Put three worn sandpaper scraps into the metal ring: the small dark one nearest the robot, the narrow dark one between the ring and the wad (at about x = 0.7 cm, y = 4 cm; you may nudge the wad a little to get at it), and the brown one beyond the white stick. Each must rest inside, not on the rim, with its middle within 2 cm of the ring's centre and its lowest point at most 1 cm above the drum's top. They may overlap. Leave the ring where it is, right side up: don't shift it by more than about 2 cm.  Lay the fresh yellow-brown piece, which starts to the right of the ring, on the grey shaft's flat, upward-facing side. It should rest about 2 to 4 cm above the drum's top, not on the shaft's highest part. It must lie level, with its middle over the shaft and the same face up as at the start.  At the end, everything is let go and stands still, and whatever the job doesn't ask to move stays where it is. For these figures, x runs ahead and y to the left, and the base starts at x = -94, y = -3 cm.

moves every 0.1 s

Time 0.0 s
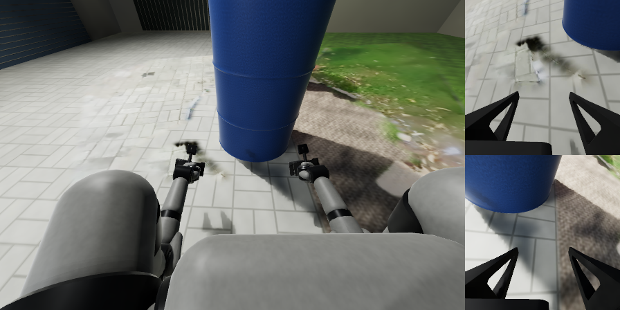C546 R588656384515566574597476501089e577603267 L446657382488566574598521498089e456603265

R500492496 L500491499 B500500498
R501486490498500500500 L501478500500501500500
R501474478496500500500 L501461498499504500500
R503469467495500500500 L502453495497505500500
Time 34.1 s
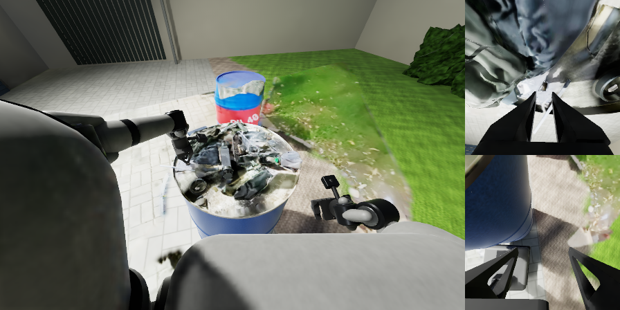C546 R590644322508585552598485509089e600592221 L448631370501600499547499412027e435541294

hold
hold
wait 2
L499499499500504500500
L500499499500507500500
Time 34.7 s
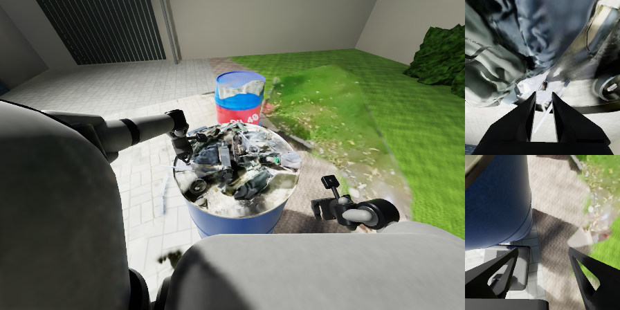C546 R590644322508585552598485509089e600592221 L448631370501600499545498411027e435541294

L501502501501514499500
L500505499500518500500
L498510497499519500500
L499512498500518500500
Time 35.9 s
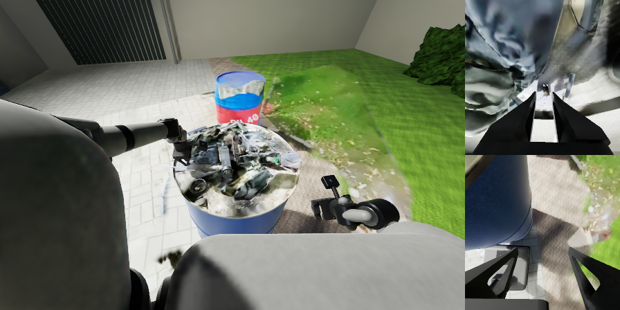C546 R590644322508585552598485509089e600592221 L447636371500600500511499401027e434542293

L502506498
L502505498
L502504499
L502504499
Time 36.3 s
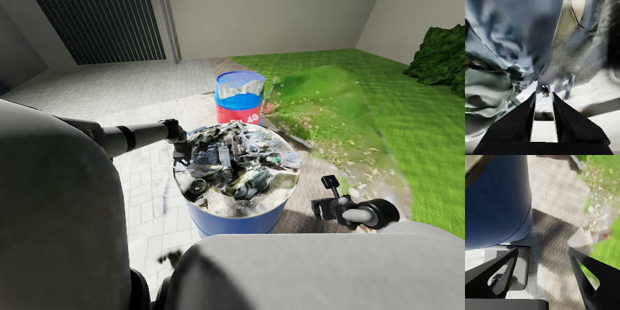C546 R590644322508585552598485509089e600592221 L447637370500600499511499401027e434542293

L501504499
L501503500
L500501500500501500481
L501500500500501500481
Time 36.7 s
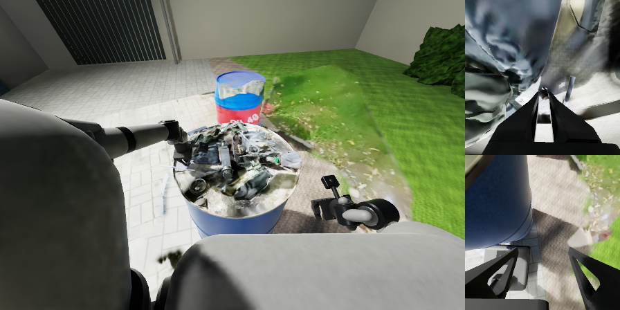C546 R590644322508585552598485509089e600592221 L447638370501600499510499400015e434543293

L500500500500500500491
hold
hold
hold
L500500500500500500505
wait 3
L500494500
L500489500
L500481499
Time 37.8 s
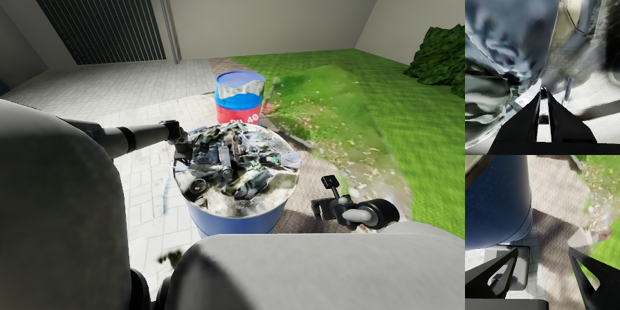C546 R590644322508585552598485509089e600592221 L448637370501600499508499400012e434542292

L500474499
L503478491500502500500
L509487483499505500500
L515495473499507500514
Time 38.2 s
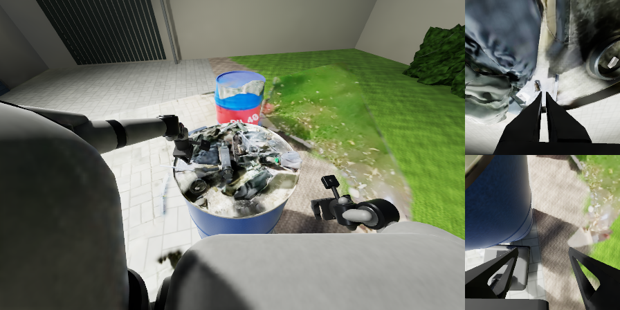C546 R590644322508585552598485509089e600592221 L451631365500600499502499400010e431536290

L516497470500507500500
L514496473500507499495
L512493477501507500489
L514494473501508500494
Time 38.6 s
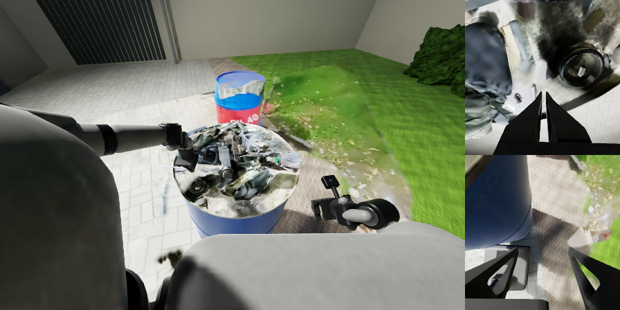C546 R590644322508585552598485509089e600592221 L458631353501600499490499400006e427533285

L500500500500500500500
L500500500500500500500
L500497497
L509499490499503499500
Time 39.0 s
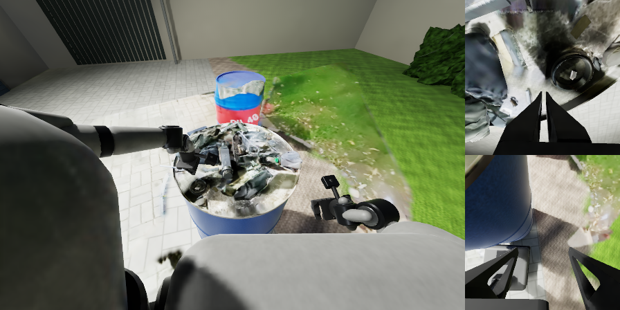C546 R590644322508585552598485509089e600592221 L459631352501600499489499401006e426532284

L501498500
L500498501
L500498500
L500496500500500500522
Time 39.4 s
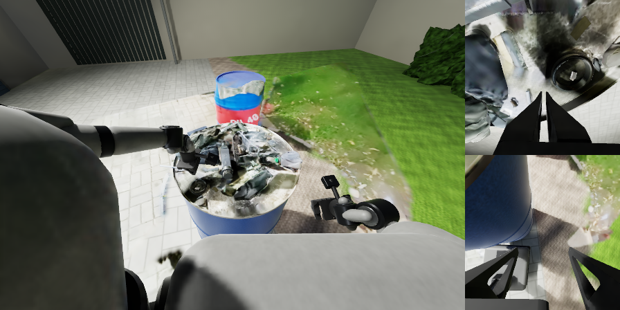C546 R590644322508585552598485509089e600592221 L459631352501600499488499401011e426532284

L500494501500499500522
L498495504500497500512
L496495507500496500500
L490496519500492500500
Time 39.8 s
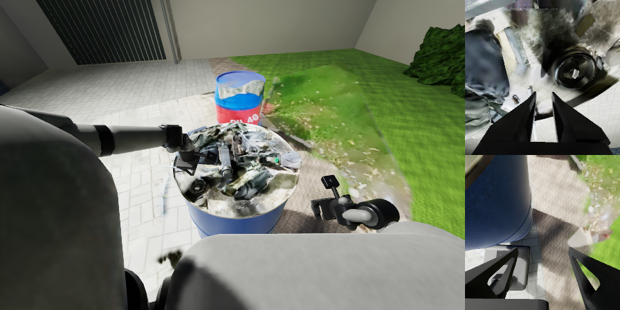C546 R590644322508585552598485509089e600592221 L457630354501600500492500400027e427532285

L485498526499490500500
L491499519499493500500
L496503511498496500500
L496503512498496499500
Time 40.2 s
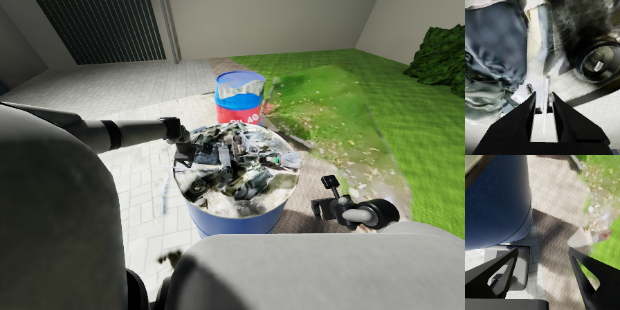C546 R590644322508585552598485509089e600592221 L453630363500600500502500400027e429535288

L493501513499496499500
L495500510499497500500
L498501507
L500500506498499499500
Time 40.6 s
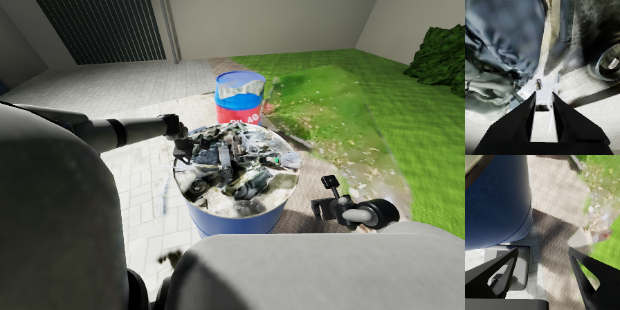C546 R590644322508585552598485509089e600592221 L450630368500600500507500400027e431536290

L499500506499498499500
L497500505
L498501504
L498500505499499500500
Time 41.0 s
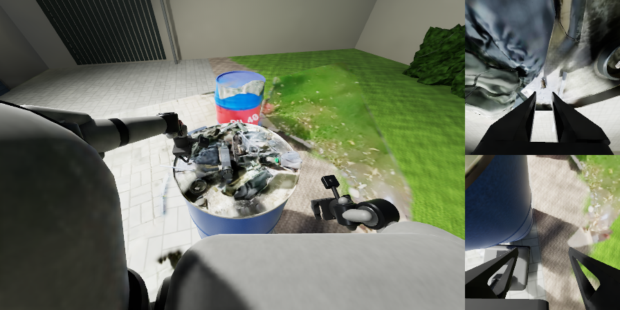C546 R590644322508585552598485509089e600592221 L448630371500600501509500400027e432537291

L500500503
hold
L501500498
L499500498
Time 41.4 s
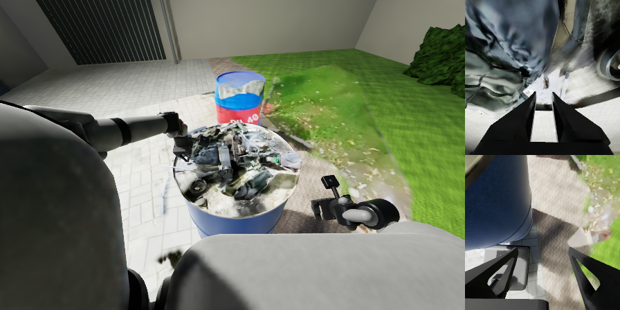C546 R590644322508585552598485509089e600592221 L449630371500600501509501400027e433538292

L499500498
hold
hold
L499503499
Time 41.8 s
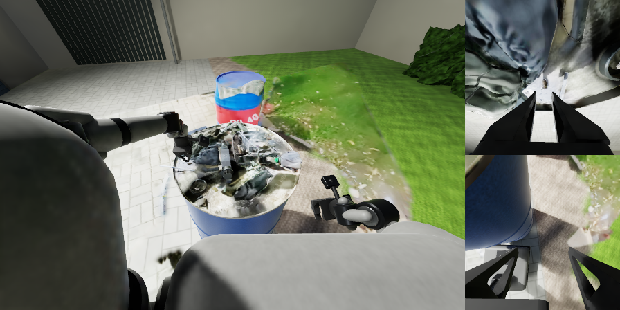C546 R590644322508585552598485509089e600592221 L449630371500600500509500400027e433538292

L498507499
L499511499
L500511500
L502509501
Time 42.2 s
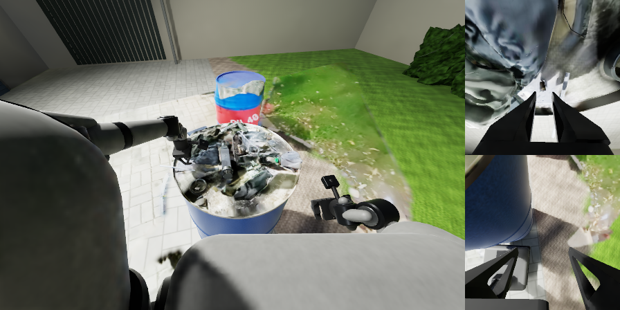C546 R590644322508585552598485509089e600592221 L447634370500600498510498401027e433540292

L502506502
L502505502
L502506503
L502506502
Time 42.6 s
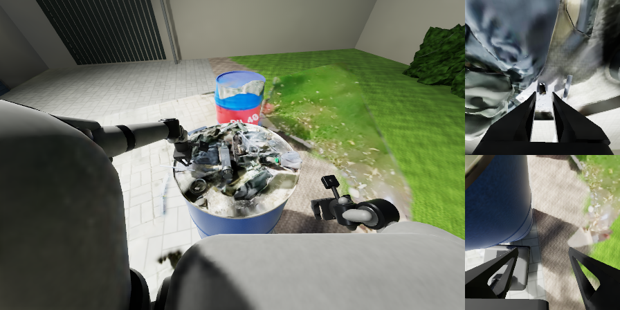C546 R590644322508585552598485509089e600592221 L448636370500600498510498400027e434542293

L502504502
L502502502
L501501503
L501501503
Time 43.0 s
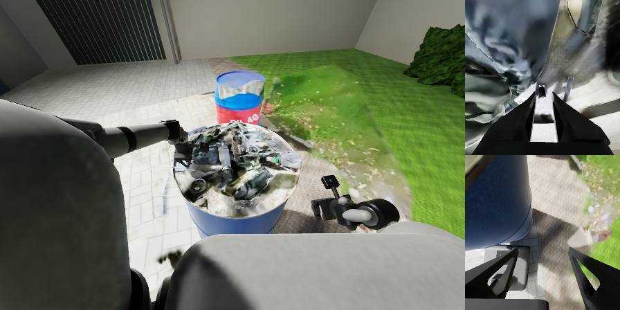C546 R590644322508585552598485509089e600592221 L448638370500600498510498400027e434542293

L501500502
L502500502
L502500502
L502500502
L502500502500500500481
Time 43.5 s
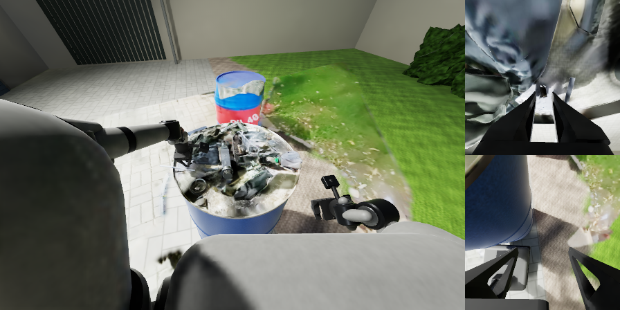C546 R590644322508585552598485509089e600592221 L448638370500600499510499400022e434543293

L502500501500500500481
L501500500500500500491
hold
hold
hold
L500500499499500500504
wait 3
L500494499
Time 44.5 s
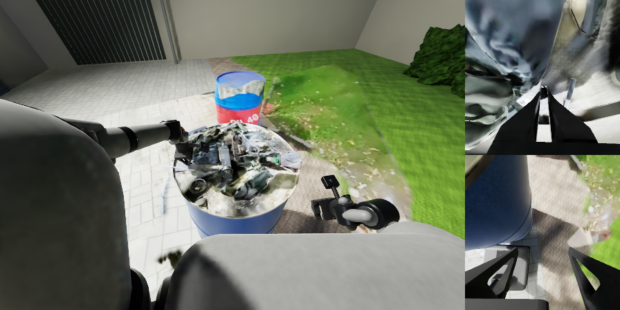C546 R590644322508585552598485509089e600592221 L448638371500600499510499400013e435542293

L500488500
L500480500
L499474501
L503479493501502500500
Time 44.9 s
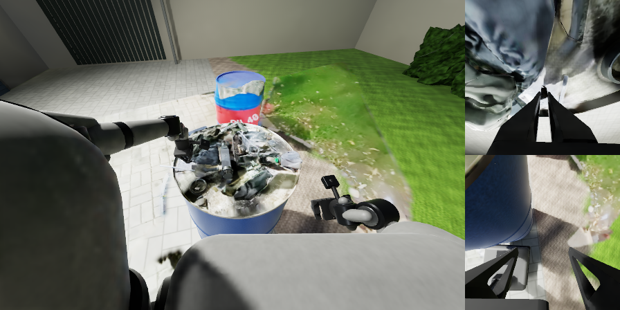C546 R590644322508585552598485509089e600592221 L449632370501600498507498400013e433539292

L507488484501505500500
L512495475501507500500
L512497472501507501500
L511496475501506500500
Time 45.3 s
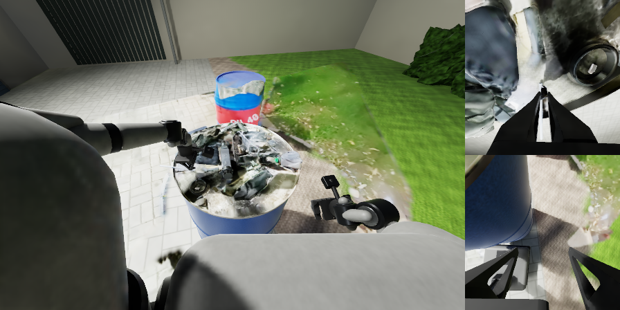C546 R590644322508585552598485509089e600592221 L456632358501600497496497400013e429535287

L511493478502507500500
L512494475502508500500
L513496473502508500500
L511496478502506501500
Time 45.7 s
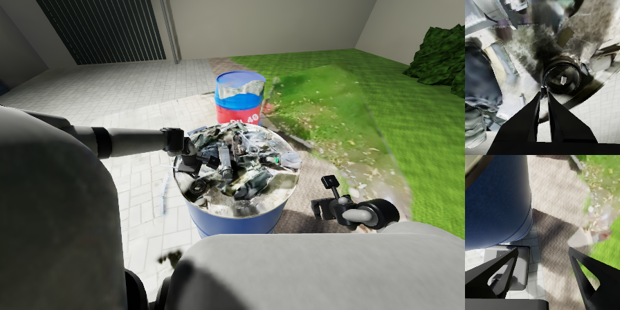C546 R590644322508585552598485509089e600592221 L462631346502600497484497401013e426531283

L507496484502505501500
L506497489502504501500
L502497494502503500500
L501501498
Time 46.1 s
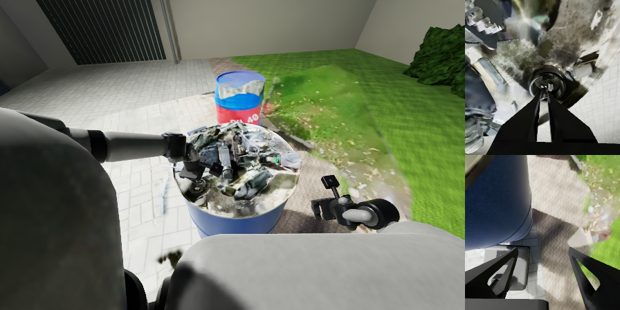C546 R590644322508585552598485509089e600592221 L465632341501600497479497402013e425530281

L499505501
L501507500
L501507499501501501500
L500506499
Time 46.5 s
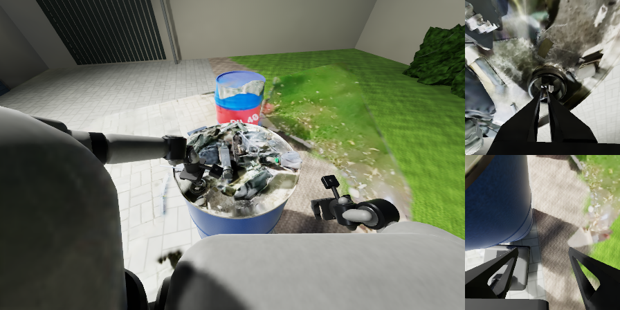C546 R590644322508585552598485509089e600592221 L465634340501600498478498402013e425530281

L500506501
L498506502
L499507502
L499504502
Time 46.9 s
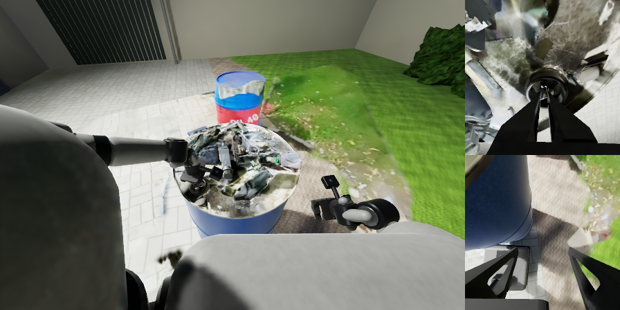C546 R590644322508585552598485509089e600592221 L465636340500600498478498402013e425532282

L500501502
L499499503502500500514
L499499503502500500507
L500499502
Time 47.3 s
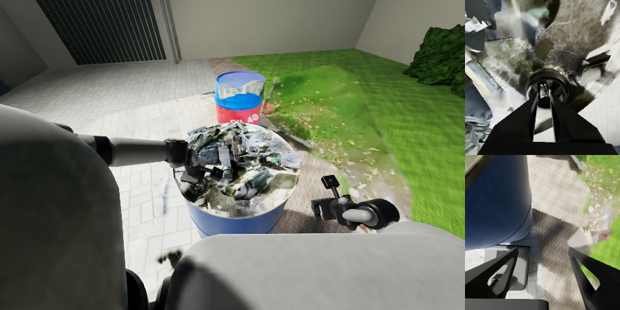C546 R590644322508585552598485509089e600592221 L465636340501600498478499402021e425532282

hold
hold
hold
hold
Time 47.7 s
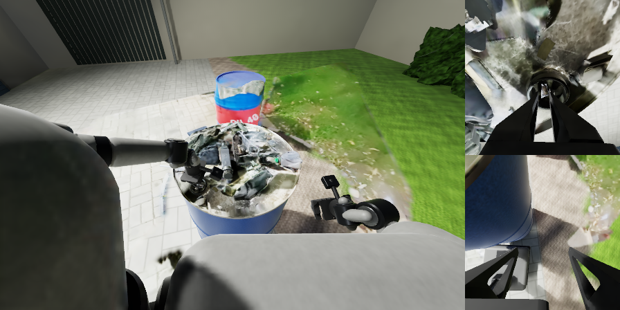C546 R590644322508585552598485509089e600592221 L465636341501600499478499402020e425532282

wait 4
L500495500
L500490500
L501486499499503500522
L499483500499505500522
L500488497499510500513
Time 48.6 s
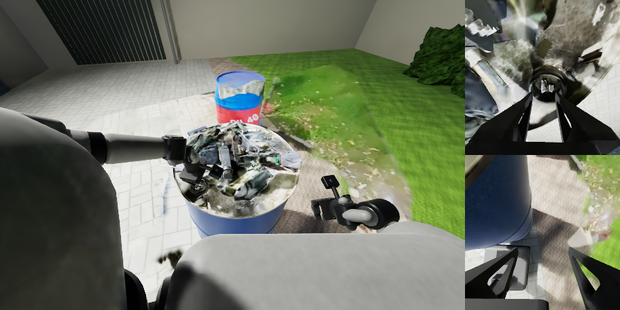C546 R590644322508585552598485509089e600592221 L465632341500600500473500404040e424529280

L502495493499515500500
L502499489499517500500
L503498488499518500500
L503497488499519500500
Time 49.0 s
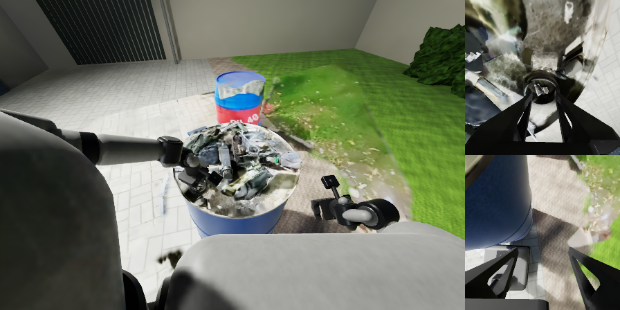C546 R590644322508585552598485509089e600592221 L466632337500600499451500413041e424527279

L503497488499519500500
L502498487499519500500
L503498488500519500500
L503498489500517500500
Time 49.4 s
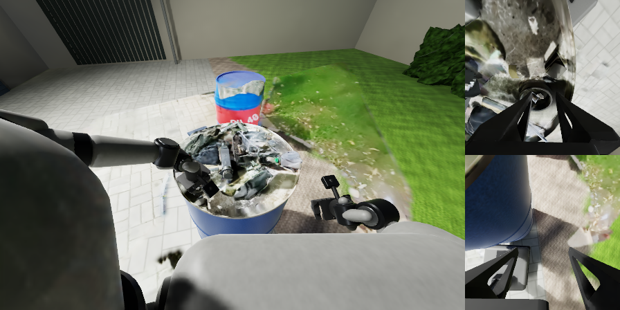C546 R590644322508585552598485509089e600592221 L467632332500600499431499427041e423525277

L504498491500514500500
L503497493500512500500
L503497494500512499500
L502497494500512499500
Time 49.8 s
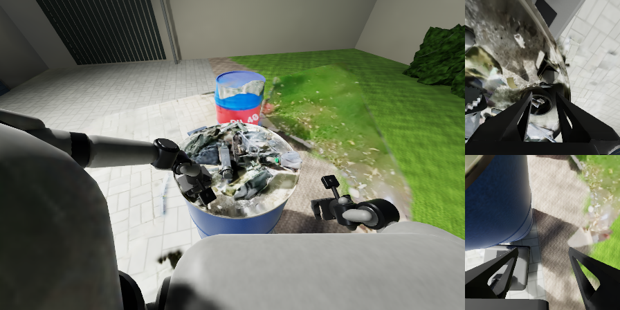C546 R590644322508585552598485509089e600592221 L469632329500600499418499443041e423524277

L501498494500509500500
L501498496500507500500
L502498497500506500500
L501498498500503500500
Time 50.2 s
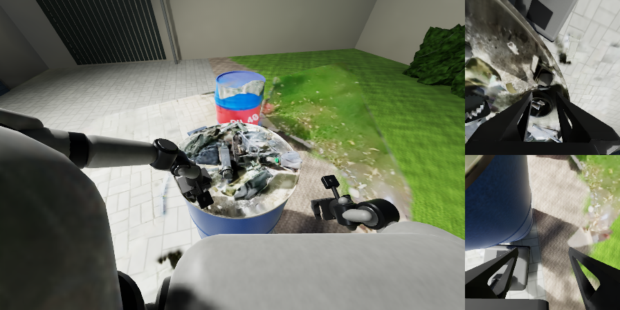C546 R590644322508585552598485509089e600592221 L469633327499600499414499450041e423524276

L501498499
L502498500
L502497500
L501498500
L501498500
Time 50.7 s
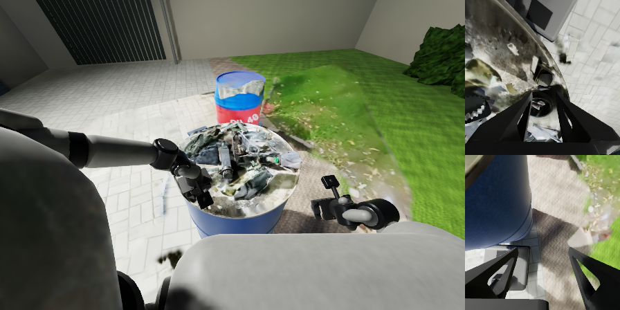C546 R590644322508585552598485509089e600592221 L469632327499600499413499450041e423524276

hold
hold
hold
L500502501500501500500
L499505502
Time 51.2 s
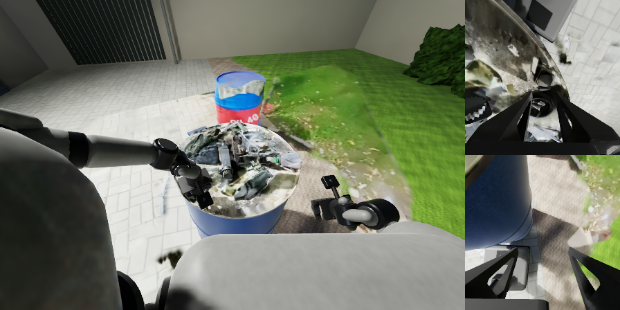C546 R590644322508585552598485509089e600592221 L469632327499600499413499451041e423524277

L498509502500501500500
L498509502
L500510499499501500500
L500509500
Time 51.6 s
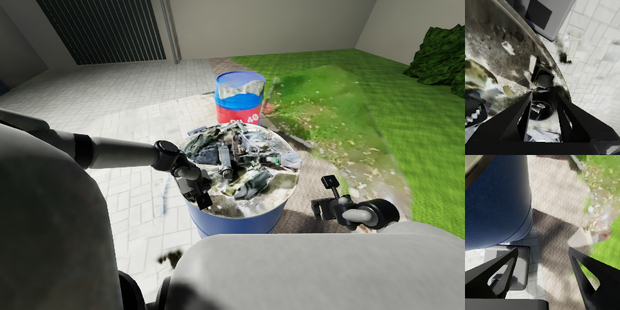C546 R590644322508585552598485509089e600592221 L468635328499600499412499452041e424525278

L499509500
L500507500
L500505500
L499504501
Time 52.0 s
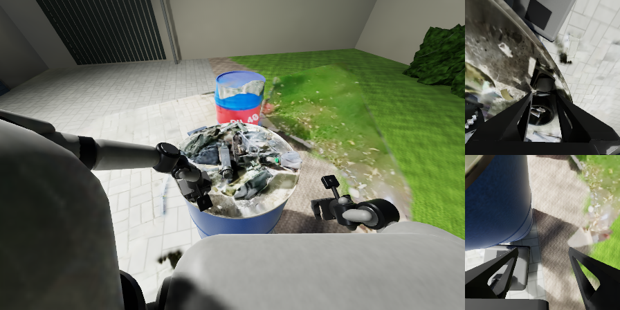C546 R590644322508585552598485509089e600592221 L468637327499600499412499453041e424526278

L499503501
L499503501
L499502501
L499502501
L499502501
L499502501500500500479
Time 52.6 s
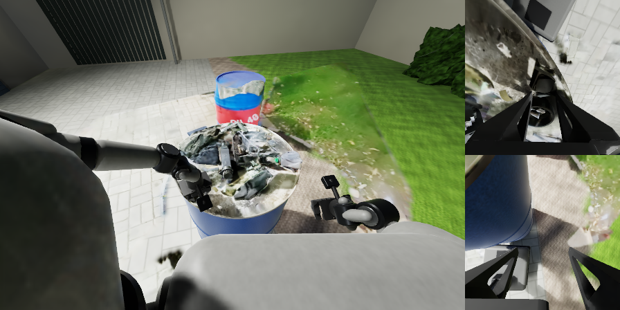C546 R590644322508585552598485509089e600592221 L468638327499600499412499453041e424527279

L499501501500500500479
L498500501500500500489
L499500499500500500494
L499500499500500500494
L500500499500500500494
L500500499500500500504
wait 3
L501495500
L500489500
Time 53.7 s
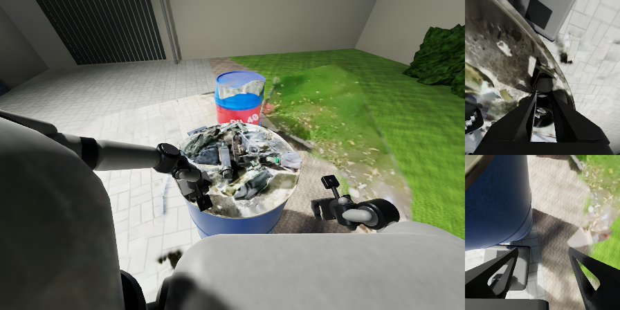C546 R590644322508585552598485509089e600592221 L468638328500600499412499453026e424527279

L500481501
L498475503
L496481511500505501500
L494489520500508501500
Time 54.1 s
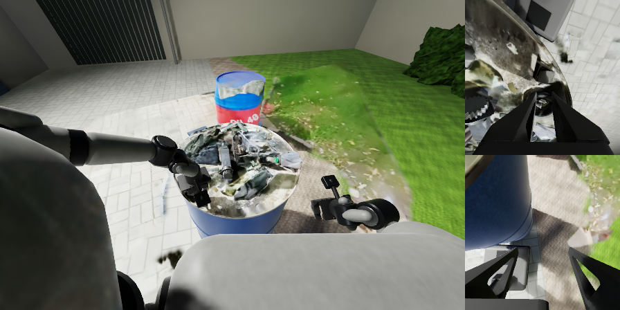C546 R590644322508585552598485509089e600592221 L468631330500600499410500456026e424524277

L492495525500509501500
L495498522500509500500
L498499518500508500500
L500500509500505500500
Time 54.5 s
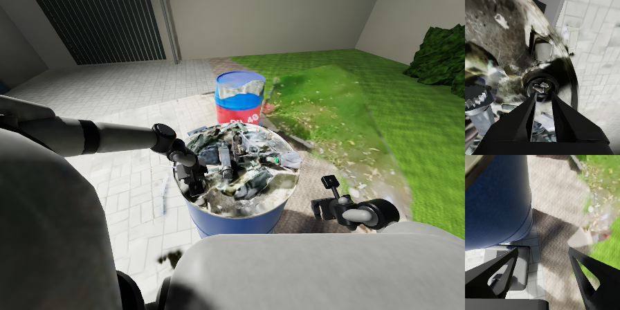C546 R590644322508585552598485509089e600592221 L465630338499600499406499467026e426525282

L501504505
L500506504500502499500
L500507504
L501506503500502500500
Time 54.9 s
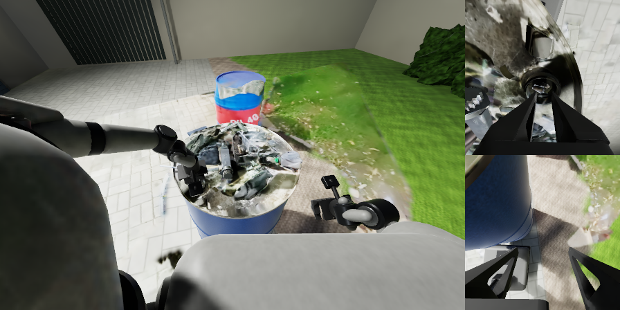C546 R590644322508585552598485509089e600592221 L464633339499600499405499469026e427527283

L501503503
L501503502
L501504502
L501504501
